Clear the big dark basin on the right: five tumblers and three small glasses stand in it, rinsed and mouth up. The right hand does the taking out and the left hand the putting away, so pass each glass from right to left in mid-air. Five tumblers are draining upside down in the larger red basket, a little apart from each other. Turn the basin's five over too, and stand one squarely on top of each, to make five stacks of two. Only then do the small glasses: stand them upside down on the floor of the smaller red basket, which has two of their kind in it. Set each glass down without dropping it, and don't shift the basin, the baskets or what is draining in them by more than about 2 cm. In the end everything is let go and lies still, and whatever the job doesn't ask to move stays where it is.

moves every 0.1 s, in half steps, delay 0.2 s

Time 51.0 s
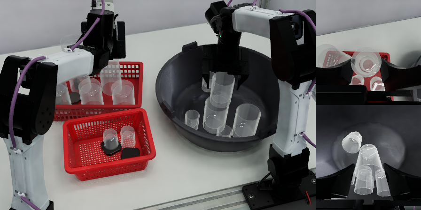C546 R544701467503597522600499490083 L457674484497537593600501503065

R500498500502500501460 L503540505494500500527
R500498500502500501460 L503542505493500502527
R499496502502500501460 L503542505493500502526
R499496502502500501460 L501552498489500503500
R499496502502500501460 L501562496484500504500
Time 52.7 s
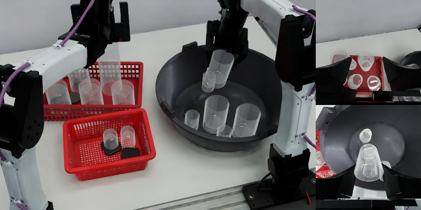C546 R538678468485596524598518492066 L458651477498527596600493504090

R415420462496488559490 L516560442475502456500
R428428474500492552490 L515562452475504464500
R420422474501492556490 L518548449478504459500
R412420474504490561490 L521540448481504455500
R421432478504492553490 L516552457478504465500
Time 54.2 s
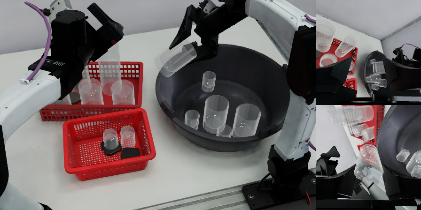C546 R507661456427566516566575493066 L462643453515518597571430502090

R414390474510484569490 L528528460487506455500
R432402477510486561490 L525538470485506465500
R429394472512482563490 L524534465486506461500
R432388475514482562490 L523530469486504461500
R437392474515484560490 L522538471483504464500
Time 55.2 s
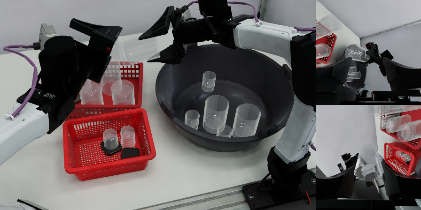C546 R485651451404526513524596490066 L467637437523503597530405496090

R489424480519484536490 L512548495483500479500
R492436483516486531490 L512552495481500478500
R494448484515486529490 L512548495483502479500
R494454484514486525490 L511546497482502483500
R494462484513486520490 L511548499482502481500
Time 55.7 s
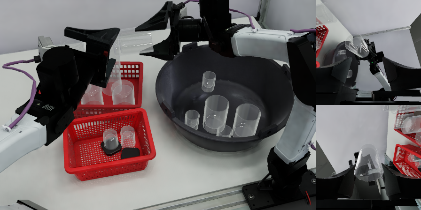C546 R483645451401510513509599492066 L468635434523499597514401495090

R495466486514488516490 L512550503484502477500
R495470488513488512490 L512554508482502483500
R497474489514490510490 L511556511482502491500
R497476489512490509490 L511552511482502497500
R496476491512490509490 L511554513482502503500
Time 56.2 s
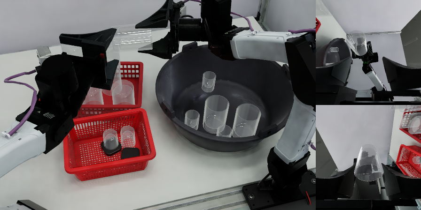C546 R483643450401506511505600493066 L468635432523494597500400494090

R496476491512490509490 L513558514482502505500
R496478491512490509490 L513562514479502507500
R496478491512490509490 L513564512479502507500
R496478491512490509490 L513564514479502507500
R496478491512490508490 L513564514479502507500
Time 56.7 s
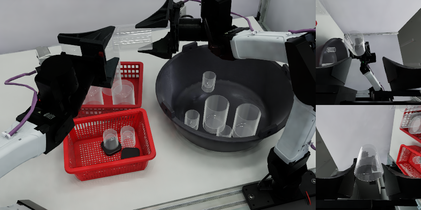C546 R483643450401505511505600493066 L468633432522493597498400493090

R497478489512490508490 L513564514479504509500
R496480491511492507490 L513566514479504509500
R498478493512492508490 L513566514479504509500
R498478493512494508490 L513566514479502509500
R497478495511494507490 L513566514479502509500
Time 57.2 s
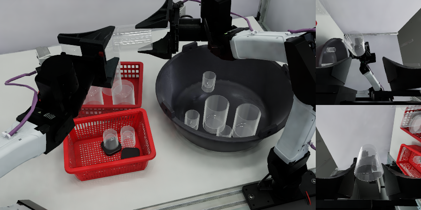C546 R483643449401505510504600494066 L468633432522492597498400493090

R497478495511494507490 L513566514479502509500
R497478495511494507490 L513566514479504509500
R497478495511494507490 L513566514479504509500
R497478495511494507490 L511562513481504509500
R497478495511494507490 L509560511481502507500
R497480495511494507490 L509558511481502507500
R499480498509496506490 L509558511481502507500
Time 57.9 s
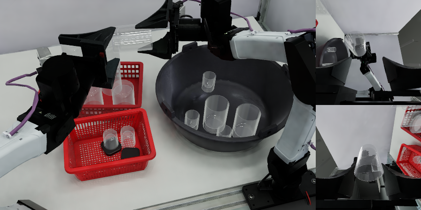C546 R483642449400504509504600495066 L468634432522493597498400494090

R498482499507498504490 L509554511481502507500
R498486501 L509554511483504508500
R499488502 L509554511483504508500
R499488502 L509554511483502508500
R499488502 L509554511483502508500
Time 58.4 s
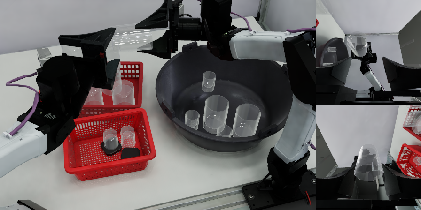C546 R482641448400502507502600497066 L468635432522494597498400494090

R499488502 L509552511483502508500
R499488504 L509552511483502508500
R499488502 L513552522483504508500
R499488502 L514550531483506508500
R499490502 L521548560483508508500
R499490502 L525536582486510506500
R499490502 L523518568491510504500
R499492502 L528502572496510501500
R499494502 L530496571498512499500
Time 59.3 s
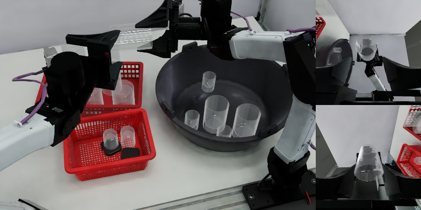C546 R482641449400502507502600498066 L470642441523502597502400501090

L526494563498510499500
L521506553496508501500
L517510538496506501500
L513504528496506501460
L510506525496504501460
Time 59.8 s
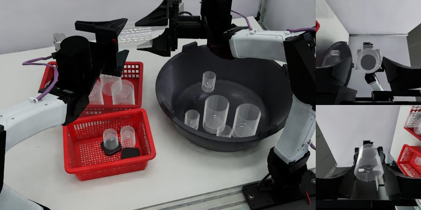C546 R482640449400501507501600498066 L473640450526501597501400500090

L507510519496504501460
L506512516496504501460
L506512516496504501460
L506512516494504500460
R500502500500500500526 L506512516494504500490
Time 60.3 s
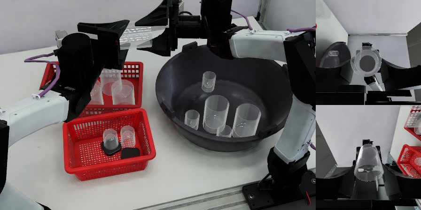C546 R482640449400501507501600499066 L474640451526500597501400500065

R500500500500500500526 L506512516494504500490
R500500500500500500525 L506512516496504501490
R500508500 L505506514
R500514500495500496500 L503502511
R501514498495500496500 L504502509
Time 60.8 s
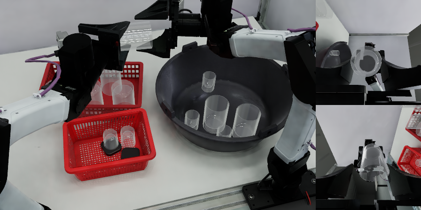C546 R482638449400500507500600501090 L474641451527502596501400501065

R501514498495500496500 L504500509
R511516499495500496500 L497498510
R521518499495500496500 L494496509
R546522500495500495500 L478490506497502503490
R571528499498498491500 L464484505
R586538497506494479500 L448488507497500518490
R588542489515490469500 L443488505498500531490
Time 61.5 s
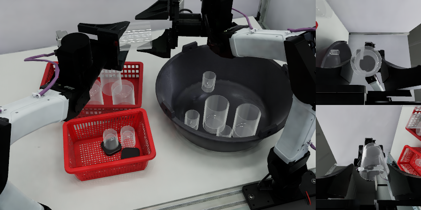C546 R485639449400500506500600501090 L473641452528503596501400502065

R577556477520482458500 L442498507498502545490
R568566471521478452500 L444500507498506551490
R567580467519476447500 L444502507499508558490
R573594460515478444500 L442508507498508560490
R576602458512478441500 L444510507498510562490
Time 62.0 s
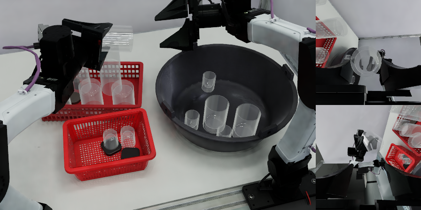C546 R497639451401516504517596523091 L459645455523514596523403508065

R578610459510478441500 L444512509498510562490
R579614461509480438492 L443516511497510563490
R583610461509482438492 L442520515497510563490
R585600461511482439493 L439528517495510565490
R587592462513482439500 L439532519493510564490
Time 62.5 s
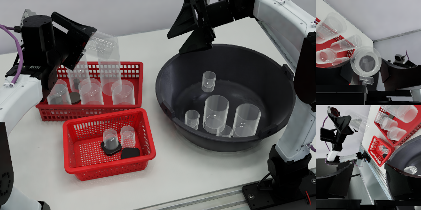C546 R507649448410543500539581544084 L446648456518524596555417510065

R587588464513482439500 L436532520493508564490
R587588464513482439500 L436526520495508565490
R587582464514482440500 L435524519495508565490
R587576464516482440500 L430524520495506565490
R589572462518482441500 L426522521495504565490
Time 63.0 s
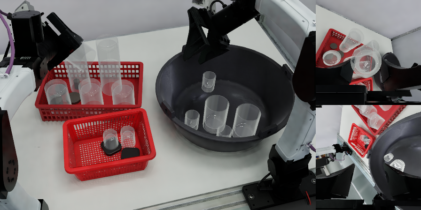C546 R519659446427568503556557560083 L435655459510534593581443512065

R587570453518482441500 L425520523497504565490
R582586450516482442500 L434526521497504565490
R575594452513484444500 L445528518498502562490
R562588461508486455500 L460520516499502549490
R549580474507490460500 L471516515502502538490
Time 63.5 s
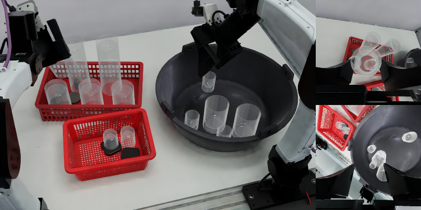C546 R529669444448585512562527574083 L424662461499541591596476512065

R538570481507492467500 L480516513502500530490
R530566481506492471500 L487520511501500525490
R529560479503494474500 L491522510501500521490
R529552479500496477500 L495522509502500517490
R529546477499496479500 L497520510502500515490
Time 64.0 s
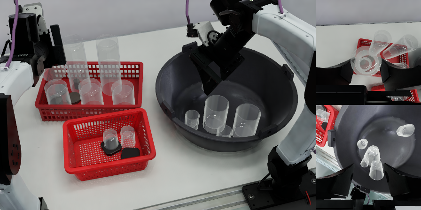C546 R532678443461590517560510579083 L420665462493541591599493511065

R528540474497498481500 L497514510503500511490
R526540472495496480500 L497510510504500509490
R526540472495496480500 L497506510502500507490
R529546471495496480500 L500506508502500507490
R529544469493498481500 L500508508503500505490
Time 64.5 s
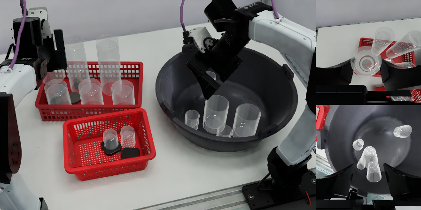C546 R532681445466591522559503581083 L420667462491541591599498511065

R531536469492500483500 L502506509
R529528471491500487500 L500506508
R529526471489500489500 L500506506
R528526466487500488500 L500506506
R528528466487500488500 L500508506
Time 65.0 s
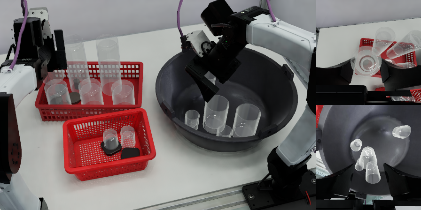C546 R532683445468592524558499581083 L420667462490541591599499511065

R528528466487500488500 L500506506
R528528466487500488500 L500506506
R528528466487500488500 L500506506
R528528466487500488500 L500506506
R527524468489500489500 L500506506
R521516475490500491500 L500504508
R513506483493500494500 L500504506
R509502490 L500504506
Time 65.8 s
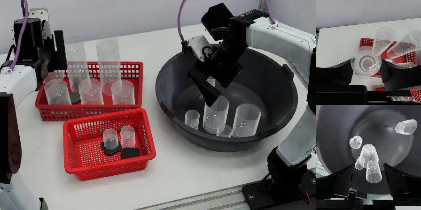C546 R535686442472594521559500581083 L420668462490540591599500511065

R507502489 L501502504
R506502491
R506502491
R506502491
R506502491
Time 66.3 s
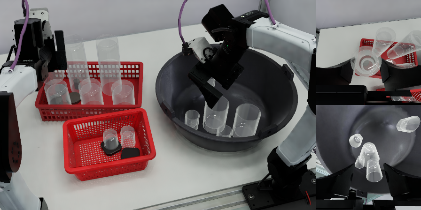C546 R535686442472594520559500581083 L420668463490540591599500511065

R506502491
R506502491
R506502493
R504502495
hold
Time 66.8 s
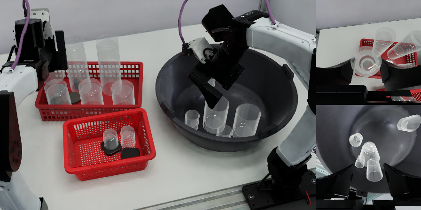C546 R535687441473594519559500581083 L420668463490540591599500511065

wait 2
R500508500 L501504496
R499514502 L502508492
R499532504 L503520490
R496544507 L503522490
R494542513 L502514494
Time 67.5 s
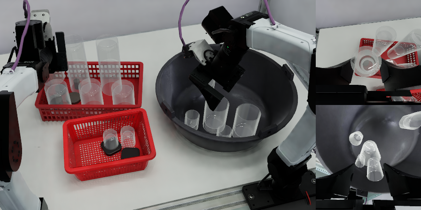C546 R536688440474595517558501581083 L420670462490541591599500511065

R491536516505500504500 L501506498
R488530520507500504500 L499500502
R489530518505500504500 L499500504
R491528516 L499502502
R491526516 L499504504
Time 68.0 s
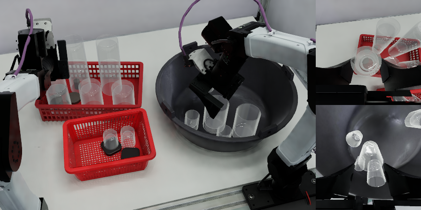C546 R537695439474595517558501581083 L420675461490541591599500511065

R492522514 L499504502
R492524512 L499506502
R492526512 L499508502
R493524511 L499506502
R493520511 L499504502
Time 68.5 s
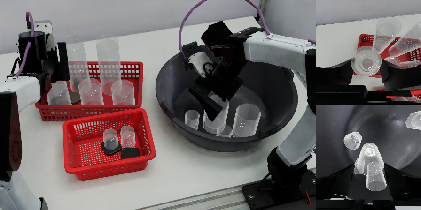C546 R536698440473595519558500581083 L420676461490540591599500511065

R493516511
R493514511
R495514509 L500504500
R496514507 L500504500
R496514507
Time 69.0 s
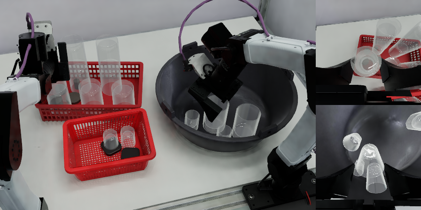C546 R536699440473594519558500581083 L420676462490539592599500511065

R496514507 L501504498
R496514507 L501504498
R496512507 L501504498
R496508505 L501504498
R499502504 L501504498
L501504498
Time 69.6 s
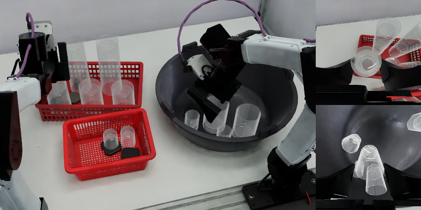C546 R536700441473595518558501581083 L420676462490539592599500511065

L501504498
L501504498
L501504498
hold
L501504498
hold
L501504498
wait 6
R498500499500500500460 L501504498498502501527
R498500499500500500460 L501504498498502501527
R498500499500500500460 L501504498498500501525
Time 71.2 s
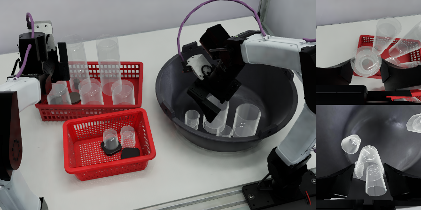C546 R536700441473594519558500581072 L420676462490539592599500511065

R500500500500500500460 L501502498
R500500500500500500460 L501504498
R501500498500500500460 L498504499
L496504499
R501486498 L497490495
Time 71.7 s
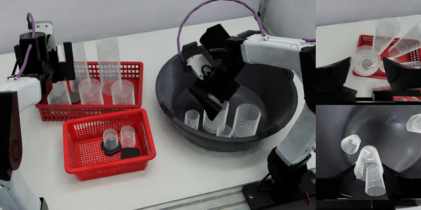C546 R536700441473594519558500581066 L421676462490539592599500511090

R501474498 L498478491
R500436500 L499442481
R500400500 L499406473
R497364503497504512490 L506364464503500497500
R495348503492506521490 L513344460506500493500
R494360492481510530490 L530374450504498478500
R490370483471514538490 L544416446499498465500
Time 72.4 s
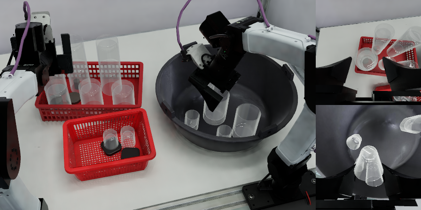C546 R534687443471594519559502581066 L421661459490537592599500510090

R468400479463514544490 L557462445495496451500
R446424477458514547490 L561482450497496443500
R427436478457514550490 L566482456500496438500
R414436483458516555490 L570482457505496435500
R409426490461520558490 L570490457505496435500
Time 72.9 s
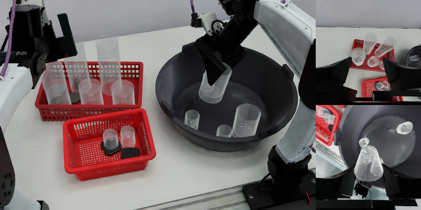C546 R531671444454589508563526573066 L430649452497535594597477512090

R406420495463522560490 L571492459506496433500
R404416501463522560490 L570484465508494434500
R401414506464522563490 L567474468512492435500
R400410510466522563490 L566468470514492433500
R400408510466520565490 L562468471514490433500
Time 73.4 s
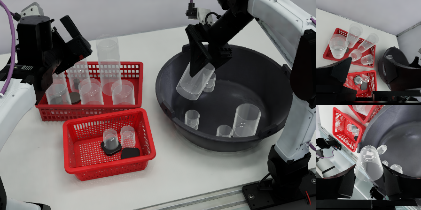C546 R518665443434575497561556556066 L444649444508532595582444512090

R398406507466518565490 L557468472514488433500
R401410504464516565490 L555466474514488435500
R401412500462514564490 L552466475514488435500
R401406498464514565490 L550466476514486435500
R407396499470512564490 L546466477513486437500
